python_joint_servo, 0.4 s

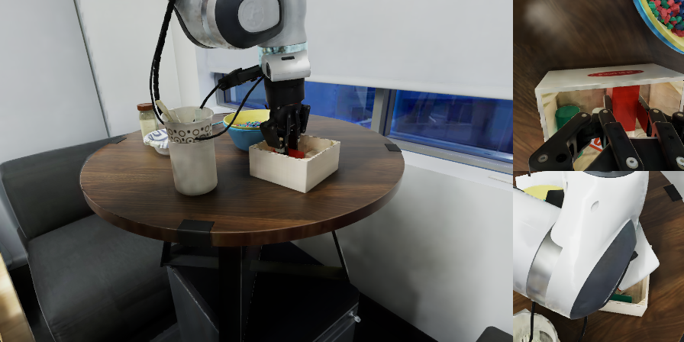R joints -22 17 9 -119 -1 143 75, 603 -134 32, 13 1 -99, 99 3 13, 32. Camera 146 -492 256, 65 64 -41, 70 -72 -3
arm.servo_j([-0.386, 0.295, 0.159, -2.076, -0.009, 2.500, 1.302])
arm.gripper.move(0.032)

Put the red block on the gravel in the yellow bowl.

arm.servo_j([-0.397, 0.163, 0.163, -2.021, 0.023, 2.326, 1.270])
arm.gripper.move(0.000)
